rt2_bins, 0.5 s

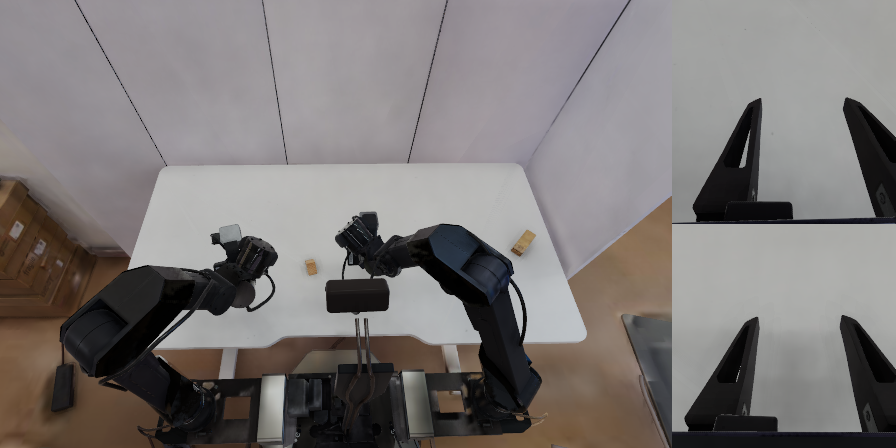R 352 -69 69, 61 2 -79, 3 -100 0, 53. L 298 232 143, 74 19 -65, 24 -97 -1, 53. Camera -133 28 919, 56 -2 -83, -3 -100 0

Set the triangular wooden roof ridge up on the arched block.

0 124 186 125 128 124 152 116 128 128 128 128 128 128 116
